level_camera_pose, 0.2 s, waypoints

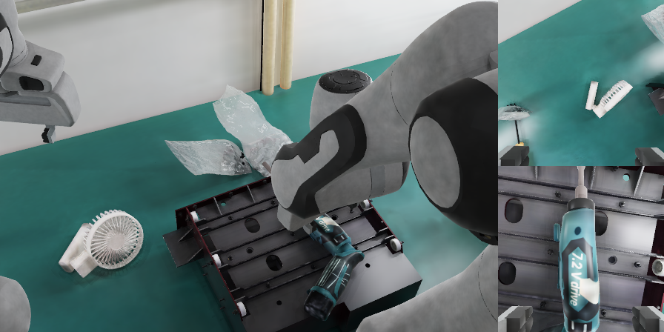R 137 822 689, 3 100 1, 83 -3 56, 77. L -351 669 721, -2 100 0, 99 2 -10, 78. Camera 991, 0 72 70, 100 0 0
R534706422503600501583497556077 L412667430498600500599502490078

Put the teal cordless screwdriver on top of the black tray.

R534698422502600500583498556078
